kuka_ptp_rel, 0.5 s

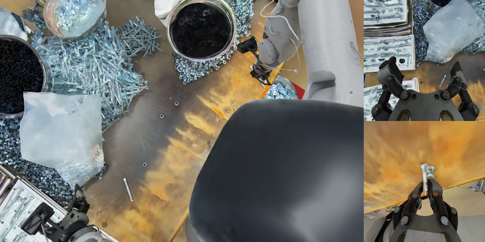R joints 29 -43 -112 -106 71 -5 -5, 152 -480 17, 0 0 -100, -52 -85 0, 11. L joints 88 -84 -94 -126 78 -7 -64, 462 255 256, 81 -9 -58, -12 -99 -1, 121. Camera 202 30 1071, 11 -18 -98, -86 -51 0

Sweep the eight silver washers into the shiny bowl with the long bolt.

R: PTP_REL {A1 3.71, A2 6.11, A3 -0.89, A4 1.83, A5 13.17, A6 1.95, A7 3.38}
R: GRIP(5.1)
